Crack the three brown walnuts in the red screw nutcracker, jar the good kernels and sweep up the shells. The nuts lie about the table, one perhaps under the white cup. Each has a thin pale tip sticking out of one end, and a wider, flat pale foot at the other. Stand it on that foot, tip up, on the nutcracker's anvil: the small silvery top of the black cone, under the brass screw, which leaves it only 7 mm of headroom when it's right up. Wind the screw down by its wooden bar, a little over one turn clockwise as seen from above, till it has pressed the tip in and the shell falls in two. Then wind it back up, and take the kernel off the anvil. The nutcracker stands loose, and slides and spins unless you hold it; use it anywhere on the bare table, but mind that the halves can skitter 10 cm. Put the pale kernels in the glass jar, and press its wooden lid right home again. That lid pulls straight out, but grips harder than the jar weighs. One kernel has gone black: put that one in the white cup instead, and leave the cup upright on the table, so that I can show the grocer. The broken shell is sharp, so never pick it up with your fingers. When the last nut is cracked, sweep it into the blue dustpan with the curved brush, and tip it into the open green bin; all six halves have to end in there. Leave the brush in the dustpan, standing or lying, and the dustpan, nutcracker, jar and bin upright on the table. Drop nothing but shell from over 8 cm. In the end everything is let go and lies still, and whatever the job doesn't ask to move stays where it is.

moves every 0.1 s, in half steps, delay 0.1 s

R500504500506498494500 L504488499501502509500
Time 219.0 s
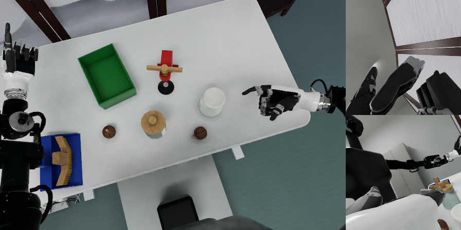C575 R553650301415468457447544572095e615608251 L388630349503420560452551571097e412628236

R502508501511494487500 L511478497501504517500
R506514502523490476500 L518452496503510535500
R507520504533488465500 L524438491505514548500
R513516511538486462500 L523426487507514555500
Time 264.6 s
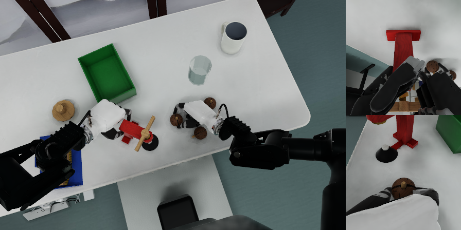C575 R498696304428566480473500596042e591627267 L458678293544587478545500590036e397593230

hold
hold
hold
hold
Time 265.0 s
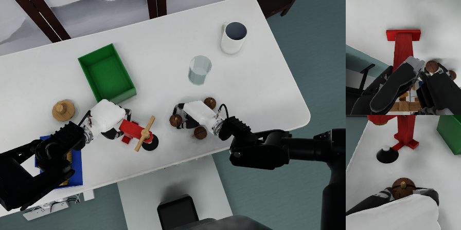C575 R498696303427565479473500596042e591627267 L458678293544587478545500590036e397593230

R500478500
R500458500
R473460480502488501490
R449474456502476501490
R442484447502474501490
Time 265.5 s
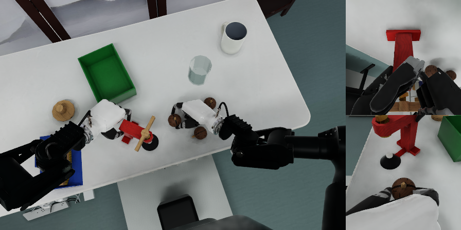C575 R495691301429566476468501595042e592625268 L458678293544587478545500590036e397593230

R444488452501476503490
R459492465499484502490
R473494480500490500490
R489498490502494501490
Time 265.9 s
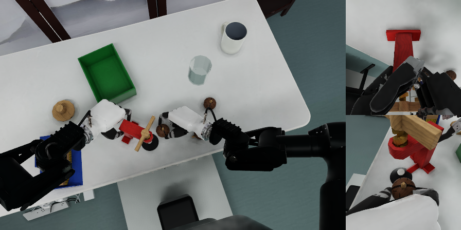C575 R486689292432565466455501589042e588625270 L458678293544587478545500590036e397593230

R495498496
hold
hold
hold
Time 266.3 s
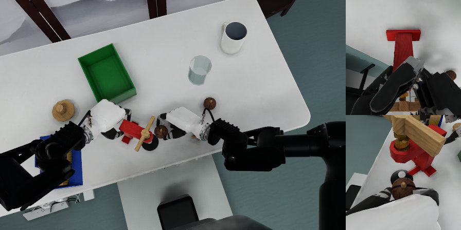C575 R485688292433565465454500589042e587625271 L458678293545587478545500590036e397593230

R482502485501500498490
R463502471504500495490
R447496463
R443494468
R463498479
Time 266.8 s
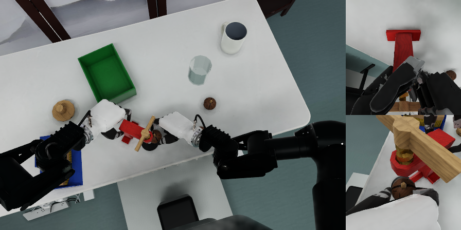C575 R479689287434568467455499589042e582628272 L458678293545587478545500590036e397593230

R480498489
R494504498
R498506499
R499506497
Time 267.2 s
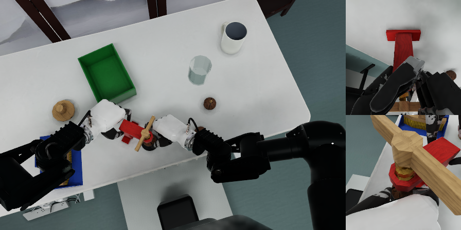C575 R475690286434567467454499589042e578629272 L458678293545587478545500590036e397593230

hold
R499500497500500500525
R500500500500500500525
R500500500500500500514
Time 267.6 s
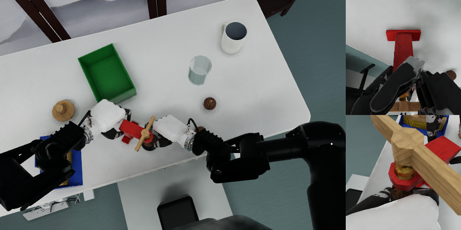C575 R475690286434567467454499589050e578629272 L458678293545587478545500590036e397593230

hold
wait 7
R515500507
R531500515
R545490528497500495505
